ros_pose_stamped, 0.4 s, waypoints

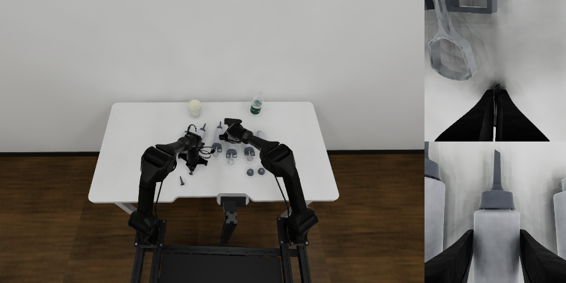R 447 -69 26, 31 -4 -95, -10 -100 1, 43. L 299 137 14, -18 7 -98, -28 -96 -2, 5. Camera -164 45 1079, 50 -1 -87, -1 -100 0
right_pose: {position: {x: 0.4466, y: -0.0690, z: 0.0258}, orientation: {x: 0.986, y: -0.048, z: 0.159, w: 0.011}}
right_gripper: {position: 0.0431}
left_pose: {position: {x: 0.2985, y: 0.1366, z: 0.0141}, orientation: {x: -0.985, y: 0.141, z: 0.095, w: 0.022}}
left_gripper: {position: 0.0055}

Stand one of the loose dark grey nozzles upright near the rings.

right_pose: {position: {x: 0.4454, y: -0.0701, z: 0.0309}, orientation: {x: 0.987, y: -0.047, z: 0.154, w: 0.017}}
right_gripper: {position: 0.0611}
left_pose: {position: {x: 0.2955, y: 0.1290, z: 0.0570}, orientation: {x: -0.988, y: 0.150, z: 0.045, w: -0.008}}
left_gripper: {position: 0.0000}
